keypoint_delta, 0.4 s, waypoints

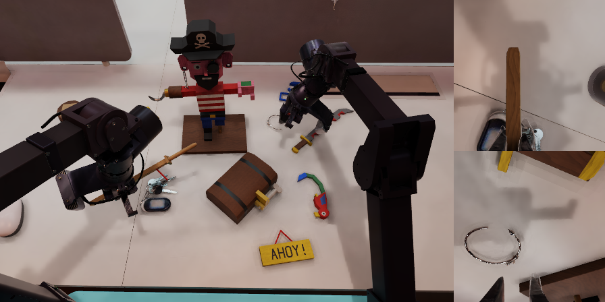R 149 630 516, -34 93 10, -44 -6 -90, 17. L -237 567 275, -32 95 8, -44 -22 87, 10. Camera 690, -1 84 54, 100 1 0

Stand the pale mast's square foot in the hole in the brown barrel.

R500500500498500496502500504 L462481524522506507519503528
